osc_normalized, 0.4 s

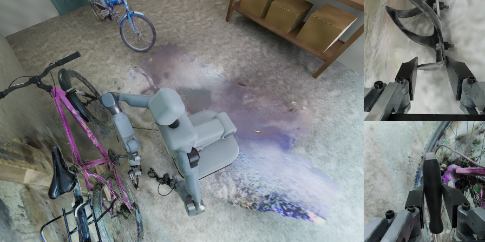R 387 162 403, 30 78 -55, 89 -2 45, 22. L 250 115 19, 58 -58 -57, -76 -14 -63, 33. Camera 146 437 1700, -20 -42 -89, -91 42 0

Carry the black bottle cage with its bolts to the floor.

[0.000, 0.000, 0.000, 0.000, 0.000, 0.000, 1.00, 0.000, 0.001, -0.043, -0.001, 0.000, 0.000, 0.59]
